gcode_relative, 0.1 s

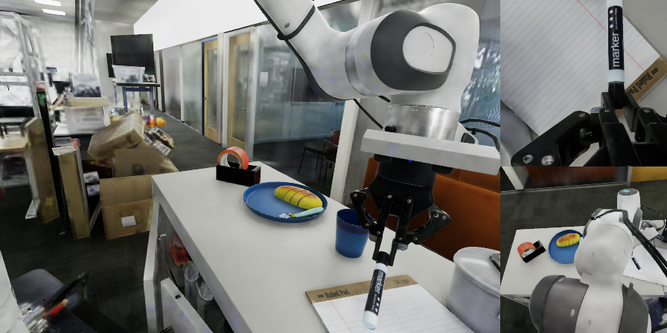R 367 -424 105, -23 2 -97, 2 100 2, 17. Camera -36 -402 349, 83 45 -32, 49 -87 5

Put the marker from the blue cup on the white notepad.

G91 G1 X-3.1 Y-0.1 Z-9.7 A-0.3 B2.1 C3.3 S0.1
